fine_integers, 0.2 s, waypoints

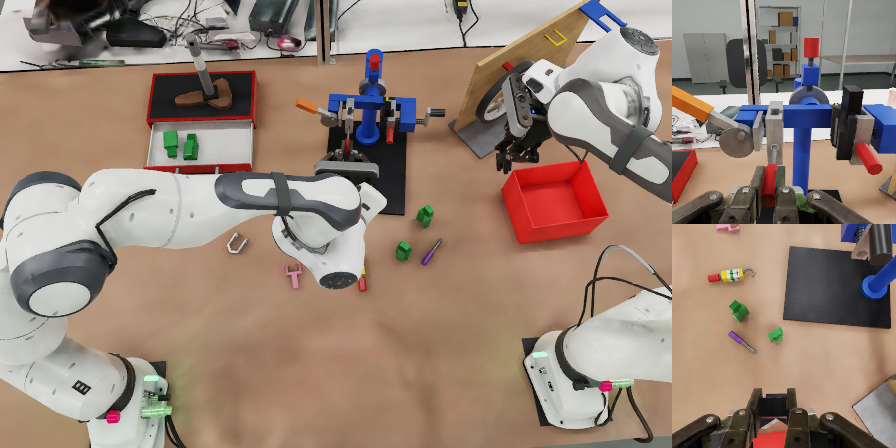R 398 -360 337, 4 33 -94, 100 -3 4, 25. L 447 -30 313, 96 -13 -26, -13 -99 0, 13. Camera -164 24 1267, 41 -2 -91, -6 -100 -1
39829,-36029,33674,-20724,-20313,-3959,2468,44692,-2981,31302,24258,-1558,18608,1330

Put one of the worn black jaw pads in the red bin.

39807,-38753,31673,-20580,-20469,-3884,5,44697,-2952,31317,24261,-1557,18612,43
